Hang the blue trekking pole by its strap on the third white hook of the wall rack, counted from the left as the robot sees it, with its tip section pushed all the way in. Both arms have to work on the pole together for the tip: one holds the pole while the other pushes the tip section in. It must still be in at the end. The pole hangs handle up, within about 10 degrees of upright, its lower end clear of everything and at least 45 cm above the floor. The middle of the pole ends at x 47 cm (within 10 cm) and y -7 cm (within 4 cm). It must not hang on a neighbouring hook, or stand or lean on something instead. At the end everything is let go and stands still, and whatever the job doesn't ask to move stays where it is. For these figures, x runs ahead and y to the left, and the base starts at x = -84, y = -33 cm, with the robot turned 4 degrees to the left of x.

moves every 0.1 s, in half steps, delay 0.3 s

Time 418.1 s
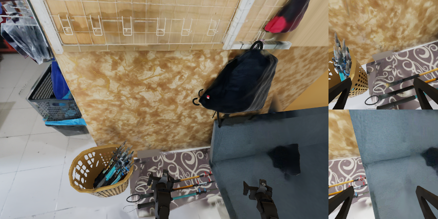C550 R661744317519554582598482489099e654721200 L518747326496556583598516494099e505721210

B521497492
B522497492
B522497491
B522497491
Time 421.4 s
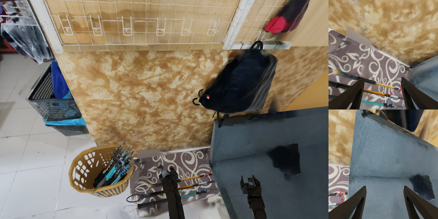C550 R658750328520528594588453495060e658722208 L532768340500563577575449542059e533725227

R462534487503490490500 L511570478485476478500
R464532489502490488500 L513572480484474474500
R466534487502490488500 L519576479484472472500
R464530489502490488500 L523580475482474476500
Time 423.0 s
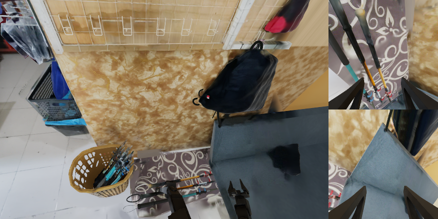C550 R643761324508510599570429502060e653723209 L540816326496586551504449586059e538721247

R492514503 L506532483493498497500e483508525
R488504500501496496500 L508538473485496496500
R486504498501496496500 L494530489492494499500
R486502502506496497500 L492524503
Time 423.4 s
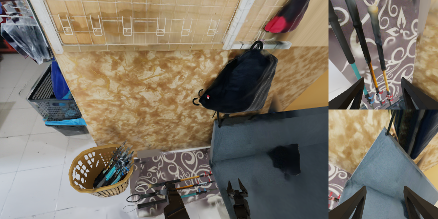C550 R640760324506509599569427502060e653723210 L541823322497590543497457590059e530717258

R497524496 L493524505
R491508493499496494500 L495526495492494499500
R491508493499496494500 L495526495492494499500
R495508495504496497500 L496522503
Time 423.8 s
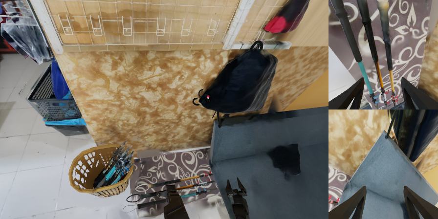C550 R638759326505506600568427501060e653726210 L542827320497592539495461592059e530719260

R499528494 L493526505
R493508493501496496500 L495526495493492497500
R493508493501496496500 L495526495493492497500
R495512493 L498524500
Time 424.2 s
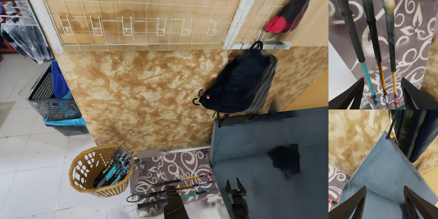C550 R638759326504506600566425501060e654729209 L542831318497593535493464593059e530721261

R497528492 L498524500
R499530490 L498524500
R497524492 L500524498498498500500
R491498495501496494500 L503524490490494499500e506524499
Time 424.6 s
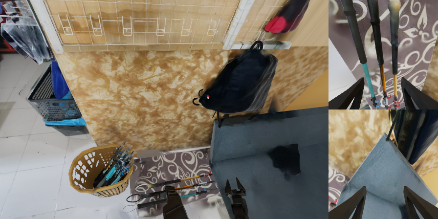C550 R637759326503504600566424501060e655732208 L542834318497594533490467594059e529724261

R491498495501496494500 L503524492492496499500
R495504497 L505522503
R497522496 L503520508
R497524494 L507520503
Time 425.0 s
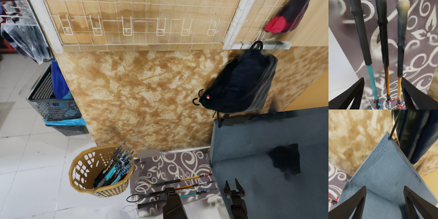C550 R636761325502505600564423502060e656735208 L542838315497596528488472595059e529727262

R491500493501496496500 L509520493494496499500
R491500493 L505520493494496499500
R495504495 L508520499
R497522496 L505520505
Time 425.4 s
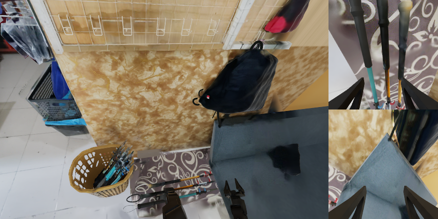C550 R636762325502504600563422502060e657738207 L541841315496596526487473595059e530730262

R497524496 L505518503
R493502495501498496500 L507518495494496499500
R493502495 L509520495494496499500
R493506497 L508518503
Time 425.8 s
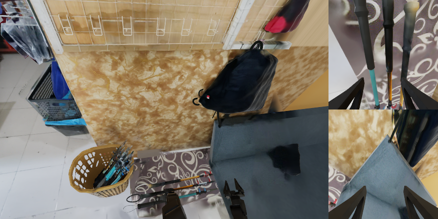C550 R635762325501503600563422502060e657740207 L541843314496597525486475596059e530733262

R497524496 L508522501
R495520497 L509524495496500499500
R495518497 L507522495
R491500495501496496500 L507520493493498497500
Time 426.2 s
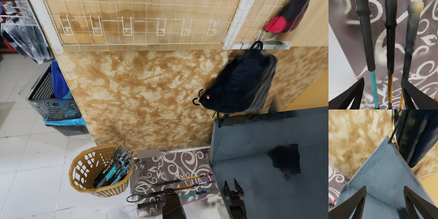C550 R635762325500502600561421501060e658743206 L541845314495597523484476596059e530735262

R493506495501496496500 L505520495
R497510494 L506522499e507524495
R495510495501498496500 L505522495496498501500e507526495
R495512495 L498522498
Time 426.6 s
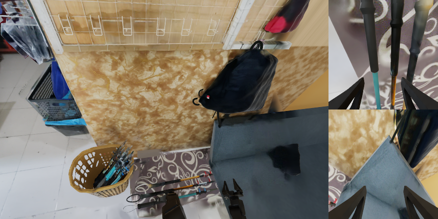C550 R634763325500502600561421502060e658745206 L543848313496598520483480596059e530738263

R495514495 L506520499
R495512495 L509520493496500499500
R495514495 L507522493
R495504497502498498500 L507522495498498498500
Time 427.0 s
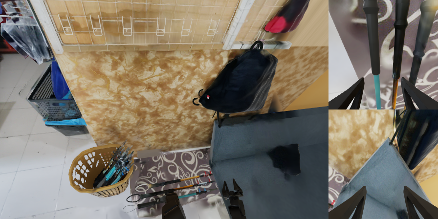C550 R633763325499500600559419501060e659748206 L542851313496598518481482597059e530741263

R498510498 L508520497
R496510499 L507522495496498501500
R495510497502498498500 L507522495
R493506497 L512522498496500499500
